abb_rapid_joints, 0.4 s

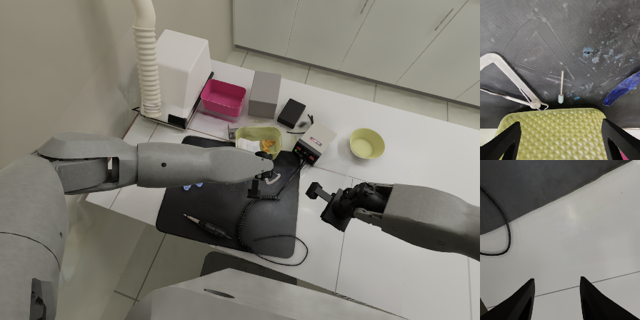R joints -63 -56 111 115 -61 -54 -7, 352 -166 142, 3 9 -100, 93 -38 0, 40. L joints 43 37 -90 -94 -67 -6 65, 478 89 71, 32 9 -94, -15 99 5, 70. Torso joints -136. Base. Head 14 66. Camera 145 72 878, 40 9 -91, 23 -97 1
T_ROB_R: MoveAbsJ [-63.1,-55.6,111.4,115.2,-61.4,-54.3,-7.3], vmax, fine, tool0;
T_ROB_R: g_MoveTo 39.6;
T_ROB_L: MoveAbsJ [43.1,36.8,-89.8,-93.7,-66.7,-5.9,65.1], vmax, fine, tool0;
T_ROB_L: g_MoveTo 70.3;
Set_torso [-136.1];
Set_base [0.0,0.0,0.0];
Set_head [14.2,65.8];

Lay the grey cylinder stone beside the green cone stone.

T_ROB_R: g_MoveTo 39.9;
T_ROB_L: MoveAbsJ [42.4,36.1,-90.2,-92.4,-67.6,-5.9,64.9], vmax, fine, tool0;
T_ROB_L: g_MoveTo 71.4;
